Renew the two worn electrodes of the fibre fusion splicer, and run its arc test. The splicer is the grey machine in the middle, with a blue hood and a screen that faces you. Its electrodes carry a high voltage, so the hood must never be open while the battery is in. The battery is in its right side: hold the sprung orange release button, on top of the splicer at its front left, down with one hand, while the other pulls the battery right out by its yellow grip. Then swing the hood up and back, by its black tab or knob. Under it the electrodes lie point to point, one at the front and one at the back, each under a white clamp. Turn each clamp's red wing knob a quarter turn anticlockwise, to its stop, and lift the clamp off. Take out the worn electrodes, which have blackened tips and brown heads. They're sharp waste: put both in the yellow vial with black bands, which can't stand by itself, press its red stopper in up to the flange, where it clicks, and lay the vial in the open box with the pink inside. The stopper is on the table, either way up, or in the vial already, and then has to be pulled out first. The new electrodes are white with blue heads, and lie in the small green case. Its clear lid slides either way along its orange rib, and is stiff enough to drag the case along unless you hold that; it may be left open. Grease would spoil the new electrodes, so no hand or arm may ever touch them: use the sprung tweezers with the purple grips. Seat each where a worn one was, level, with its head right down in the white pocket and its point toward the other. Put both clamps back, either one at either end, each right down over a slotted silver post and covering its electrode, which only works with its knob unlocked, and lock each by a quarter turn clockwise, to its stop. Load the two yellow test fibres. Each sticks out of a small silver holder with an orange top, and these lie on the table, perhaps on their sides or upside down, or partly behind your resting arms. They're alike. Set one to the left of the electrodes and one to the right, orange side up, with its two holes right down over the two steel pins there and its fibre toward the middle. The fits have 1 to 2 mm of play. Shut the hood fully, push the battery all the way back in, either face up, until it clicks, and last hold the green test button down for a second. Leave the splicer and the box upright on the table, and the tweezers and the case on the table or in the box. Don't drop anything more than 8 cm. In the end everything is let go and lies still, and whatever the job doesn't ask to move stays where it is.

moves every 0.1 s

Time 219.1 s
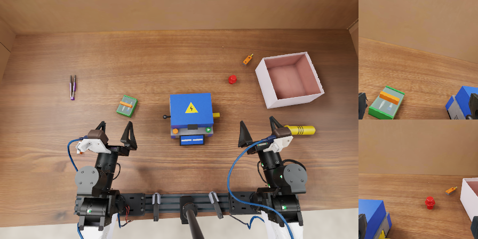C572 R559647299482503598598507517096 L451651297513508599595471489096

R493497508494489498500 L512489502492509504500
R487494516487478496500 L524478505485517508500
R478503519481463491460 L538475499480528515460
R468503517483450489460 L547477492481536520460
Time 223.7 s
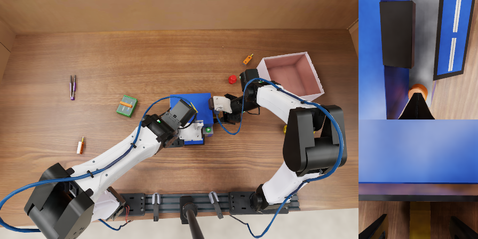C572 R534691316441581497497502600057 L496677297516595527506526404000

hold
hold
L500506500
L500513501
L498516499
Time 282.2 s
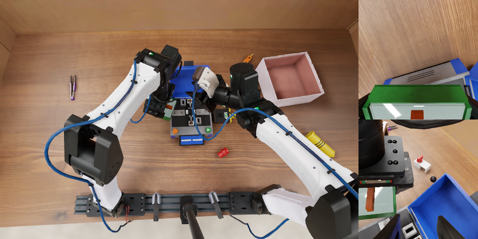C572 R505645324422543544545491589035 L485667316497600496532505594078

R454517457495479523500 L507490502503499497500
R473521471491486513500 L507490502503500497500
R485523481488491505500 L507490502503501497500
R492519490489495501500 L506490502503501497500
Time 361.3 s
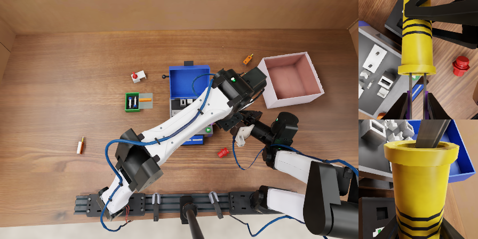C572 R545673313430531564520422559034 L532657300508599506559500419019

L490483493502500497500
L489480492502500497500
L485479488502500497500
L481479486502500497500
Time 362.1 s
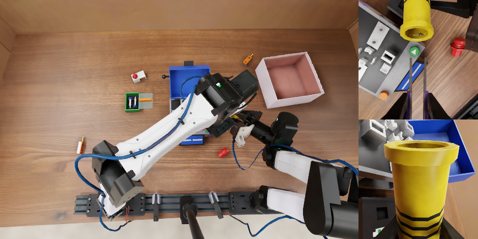C572 R545673313430531564520422559034 L524649295510599507558500419019

L471485503501493499500
L453481513502487498500
L434491523503479497500
L424504529504473496500
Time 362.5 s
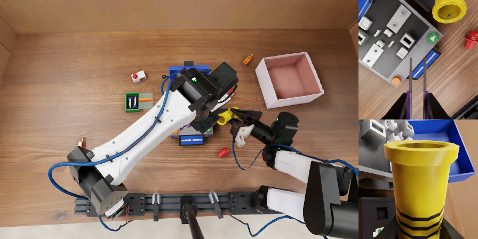C572 R545673313430531564520422559034 L510647299511599510568500427019

L423517530504471497500
L424525528502470498500
L424527527502469499500
L424525527503469499500
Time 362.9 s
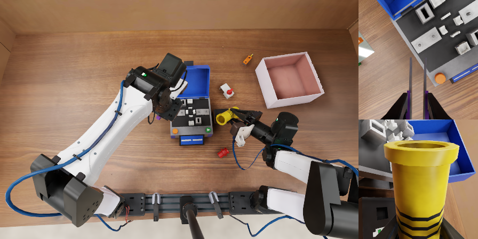C572 R545673313430531564520422559034 L487656310509598516588499452019

L424524526504469499500
L424524526504470500500
L426524524504470500500
L429525522504471500500
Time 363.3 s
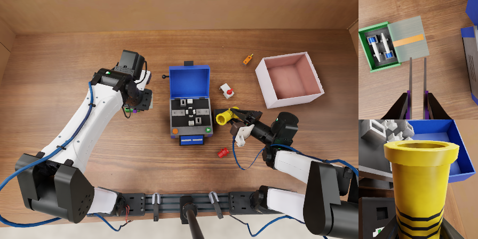C572 R545673313430531564520422559034 L463664320505597523598499481019

L441528516502476501500
L452532511500480501500
L471533503498487501500
L483531497497491501500
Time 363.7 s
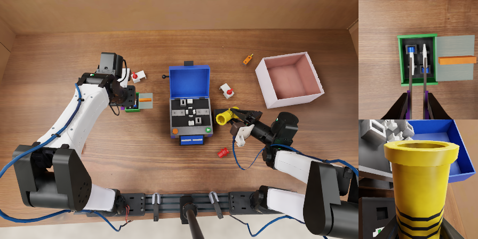C572 R545673313430531564520422559034 L451672326501596526600499498019

L491520495498494501500
L492512495498495501500
L492507496499496501500
L492507496499496501500
L492507496499496501500
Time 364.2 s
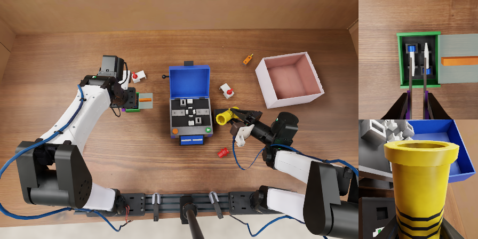C572 R545673313430531564520422559034 L451675325501597526600499500019

L492507496499496501500
L493504497499496501500
L495502499
L497501499
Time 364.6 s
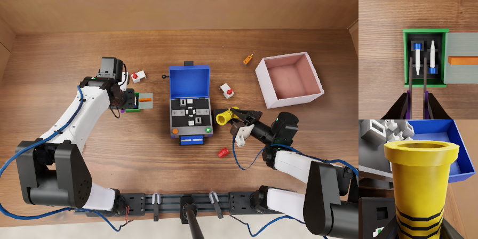C572 R545673313430531564520422559034 L449676324499597525600500503019

hold
hold
hold
hold
R499500500496499505490 L501509501
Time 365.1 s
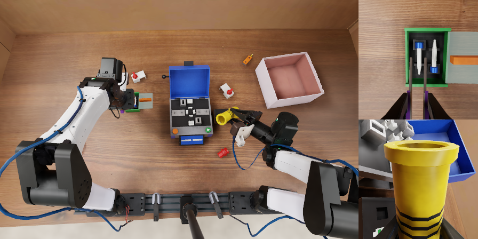C572 R545673313430531564520422559034 L449677324499597525600500503019

R499500499493499509490 L501518502
R498500499489499514490 L501521500
R500498501488500516490 L501520497
R500497501487500517490 L501513498
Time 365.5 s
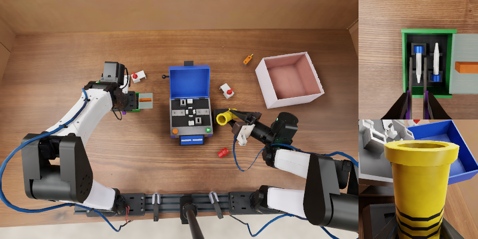C572 R544674312426528561528431566034 L449683325499597525600500503019

R500496502488500517490 L501509499
R500495503491499513490 L501506499
R500496502494499508490 L501505499
R500496503497499504490 L501504499
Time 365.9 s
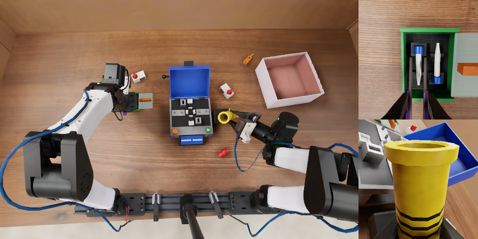C572 R544673312423525559535440572034 L449684325499597525600500503019

R501497503 L501503499
R501497504 L501502499
R501497504 L501502499
R501498503 L501502499
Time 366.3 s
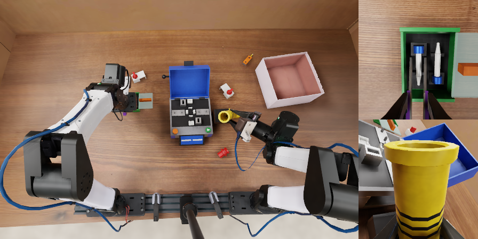C572 R544672312422524558536441572034 L449684325499597525600500503019

R501499502 L501502499
hold
hold
hold
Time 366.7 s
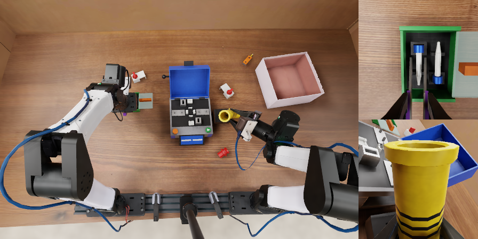C572 R544672313422524558536441572034 L449685325499597525600500503019

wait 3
L501500500500500500495
L500500500500500500495
L500500500500500500495
hold
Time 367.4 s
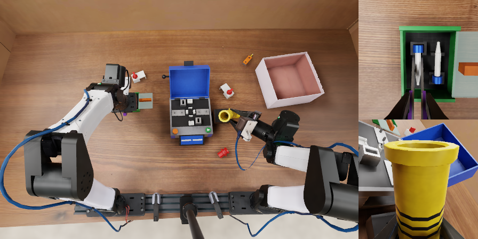C572 R544672313422524558536441573034 L449685325499597525600500504015

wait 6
L500489506504500500500
L501477512507500499500
L501473511507500499500
L501469511507500499500
L501458511507500499500
L501449511507500499500
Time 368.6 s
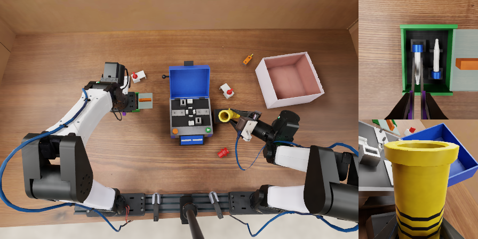C572 R544672313422524558536441573034 L449681324499597523600501503015

L512440511508500499500
L523436510508500499500
L539446506507500499500
L552458504507500499500
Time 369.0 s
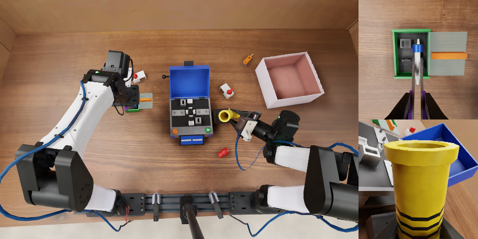C572 R544672313422524558536441573034 L457669324499597524600501502015

L557470499505499499500
L556475498504497498500
L555478498504496498500
L555482498502495498500
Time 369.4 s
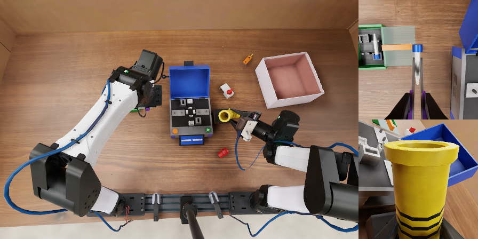C572 R544672313422524558536441573034 L476664321500597525600500500015

L556485496501495499500
L557485497502496499500
L558485497502496498500
L558485496502496498500
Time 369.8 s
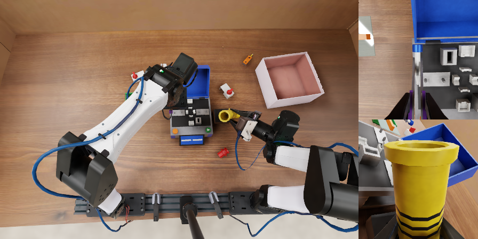C572 R544672313422524558536441573034 L495663318499597523600501500015

L552492497502496498500
L546499497502496498500
L530509499502496499500
L518515500502497499500
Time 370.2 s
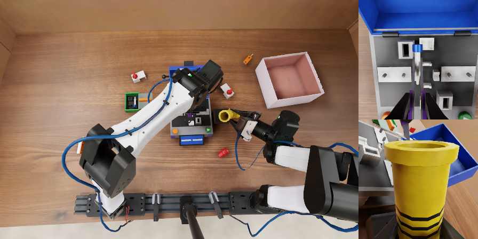C572 R544672313422524558536441573034 L509666316500597522600500501015

L510508503502497499500
L502504499
L501501498
L501499498
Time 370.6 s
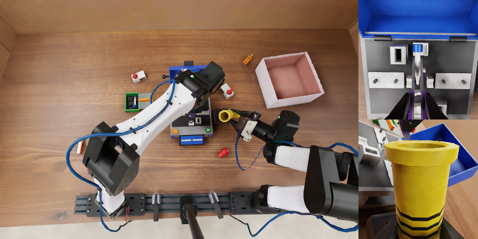C572 R544672313422524558536441573034 L510668317500597523600499504015

L501499498
L501499498
L501499498
hold
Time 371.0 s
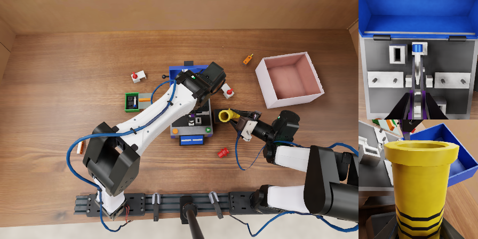C572 R544672313422524558536441573034 L510668316500597524600499504015

hold
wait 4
L502502500500501499500
L503505499500502500500
L503507498
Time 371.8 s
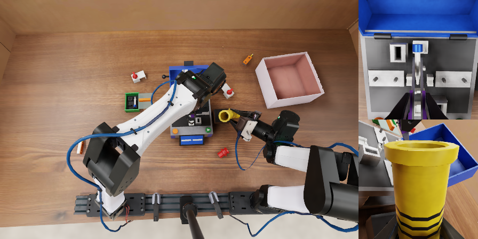C572 R544672313422524558536441573034 L510668316499597523600500503015

L503508499
L501508499
L500507500
L500505500
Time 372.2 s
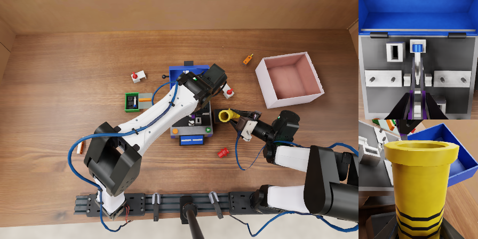C572 R544672313422524558536441573034 L511669316499597523600500503015

L500505500
L500505500
L500505500
L500503499
L500502500
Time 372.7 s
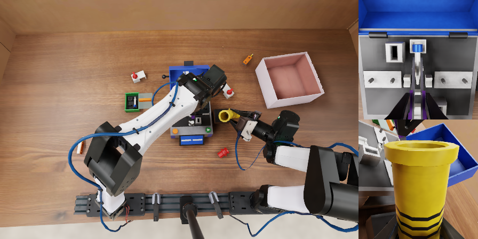C572 R544672313422524558536441573034 L511670316499597523600500503015

hold
hold
hold
hold
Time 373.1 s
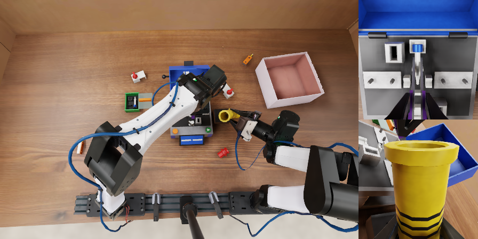C572 R544672313422524558536441573034 L511670316499597523600500502015

hold
L500504500
L500507500500499499500
L500508500
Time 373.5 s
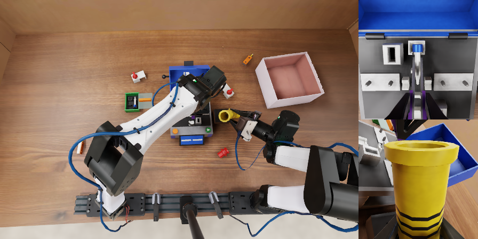C572 R544672313422524558536441573034 L511671316500597524600500502015

L499506499
L500503500
hold
hold
